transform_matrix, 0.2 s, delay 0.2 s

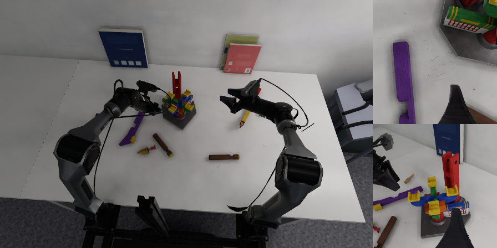R 428 -169 256, 54 79 -29, 79 -59 -13, 50. L 417 139 143, 37 -25 -89, -36 -93 10, 45. Camera -125 -22 948, 51 1 -86, 5 -100 2
right matrix: 0.276 0.794 0.541 0.428 0.164 -0.594 0.788 -0.169 0.947 -0.129 -0.294 0.256; gripper: 0.050
left matrix: 0.855 -0.361 0.373 0.417 -0.284 -0.927 -0.246 0.139 0.434 0.104 -0.895 0.143; gripper: 0.045

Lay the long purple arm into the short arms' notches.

right matrix: 0.276 0.794 0.542 0.428 0.164 -0.594 0.787 -0.169 0.947 -0.128 -0.294 0.256
left matrix: 0.935 -0.231 0.270 0.379 -0.180 -0.963 -0.202 0.233 0.307 0.140 -0.941 0.103; gripper: 0.046
